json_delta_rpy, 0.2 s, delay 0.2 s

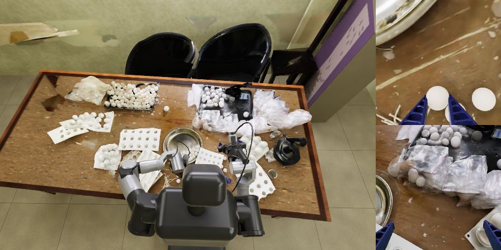R 442 -212 232, 82 13 -56, 17 -99 2, 103. L 276 114 26, 1 1 -100, -56 -83 -1, 24. Camera -90 9 1426, 48 3 -88, 1 -100 -2

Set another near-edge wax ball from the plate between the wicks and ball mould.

{"left": {"position": {"x": -0.5, "y": 0.2, "z": -0.2}, "rotation": {"roll": -0.1, "pitch": 0.3, "yaw": 0.1}, "grip": 0.36}}
